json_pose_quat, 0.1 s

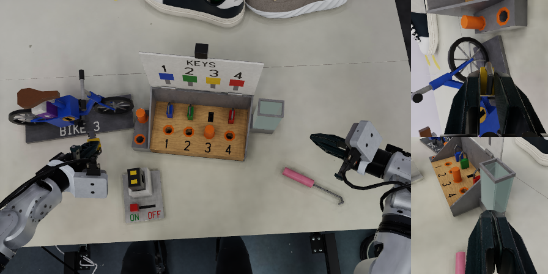R 313 -264 148, 50 79 -35, 84 -55 -2, 0. L 316 169 116, 67 -42 -61, -61 16 -78, 12. Camera 133 -46 835, 27 -1 -96, -3 -100 0
{"right": {"position": [0.313, -0.264, 0.148], "rotation": [0.278, -0.726, -0.387, -0.496], "gripper": 0.000}, "left": {"position": [0.316, 0.169, 0.116], "rotation": [0.176, -0.504, 0.742, -0.405], "gripper": 0.012}}

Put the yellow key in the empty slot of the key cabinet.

{"right": {"rotation": [0.278, -0.726, -0.388, -0.495]}, "left": {"position": [0.315, 0.152, 0.126], "rotation": [0.129, -0.567, 0.682, -0.444], "gripper": 0.000}}
